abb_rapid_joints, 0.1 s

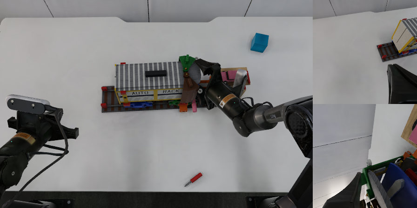R joints 18 113 -32 -12 -58 99, 399 -133 137, 82 47 -33, -35 -4 -94, 98. L joints -9 46 -21 -7 18 8, 244 259 233, 75 -15 -65, -19 -98 1, 0. Camera 11 5 845, 38 0 -92, -2 -100 -1
T_ROB_R: MoveAbsJ [17.8,113.2,-32.2,-12.0,-57.9,98.6], vmax, fine, tool0;
T_ROB_R: g_MoveTo 98.2;
T_ROB_L: MoveAbsJ [-9.1,46.3,-20.5,-7.4,18.4,8.4], vmax, fine, tool0;
T_ROB_L: g_MoveTo 0.0;

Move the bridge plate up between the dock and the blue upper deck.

T_ROB_R: MoveAbsJ [16.5,109.4,-27.5,-12.9,-58.4,97.6], vmax, fine, tool0;
T_ROB_R: g_MoveTo 98.4;
